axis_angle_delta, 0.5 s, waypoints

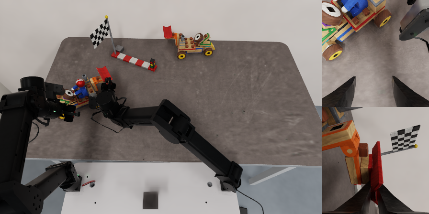R 429 206 128, 97 24 -8, 14 -25 96, 7. L 231 321 173, 41 -9 -91, -20 -98 0, 43. Camera -142 -32 836, 52 -1 -86, 0 -100 1

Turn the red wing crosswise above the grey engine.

right position: -0.7 1.0 1.3; rotation: -0.87 -0.50 0.03 17.6; gripper: 0.0
left position: 0.0 0.0 0.0; gripper: 4.4
